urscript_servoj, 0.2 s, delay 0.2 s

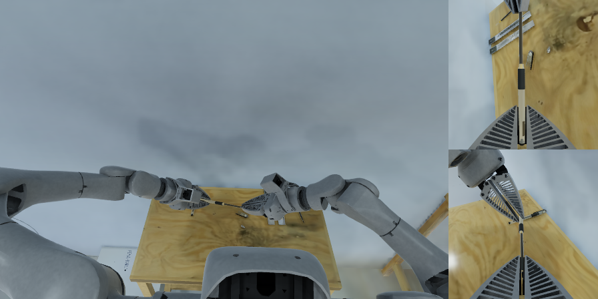R joints -31 -56 -25 -132 44 -61 26, 468 -22 139, 32 64 -70, 90 -44 1, 3. L joints -56 68 140 -115 -20 3 -14, 524 118 88, 38 -54 -75, -83 16 -54, 9. Camera -91 42 946, 72 2 -69, 4 -100 2
servoj([-0.5468, -0.9750, -0.4389, -2.3090, 0.7760, -1.0640, 0.4482]) # right
rq_move(249) # right
servoj([-0.9744, 1.1824, 2.4443, -2.0129, -0.3430, 0.0604, -0.2524]) # left
rq_move(235) # left

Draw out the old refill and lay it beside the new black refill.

servoj([-0.6248, -1.0535, -0.3389, -2.3453, 0.8218, -1.0313, 0.4742]) # right
rq_move(255) # right
rq_move(243) # left
